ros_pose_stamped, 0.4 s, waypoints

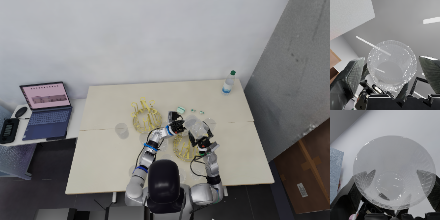R 266 -154 365, 56 37 74, 55 -84 1, 75. L 308 -123 356, -7 -64 77, -36 73 58, 81. Camera -129 -6 1128, 55 -1 -83, -6 -100 -3
right_pose: {position: {x: 0.2659, y: -0.1539, z: 0.3649}, orientation: {x: -0.344, y: -0.107, z: -0.894, w: 0.265}}
right_gripper: {position: 0.0751}
left_pose: {position: {x: 0.3079, y: -0.1231, z: 0.3560}, orientation: {x: 0.329, y: -0.092, z: 0.160, w: 0.926}}
left_gripper: {position: 0.0813}

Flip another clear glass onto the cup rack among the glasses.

right_pose: {position: {x: 0.2661, y: -0.1541, z: 0.3647}, orientation: {x: -0.344, y: -0.106, z: -0.894, w: 0.265}}
right_gripper: {position: 0.0584}
left_pose: {position: {x: 0.3110, y: -0.1265, z: 0.3617}, orientation: {x: 0.329, y: -0.088, z: 0.164, w: 0.926}}
left_gripper: {position: 0.0552}
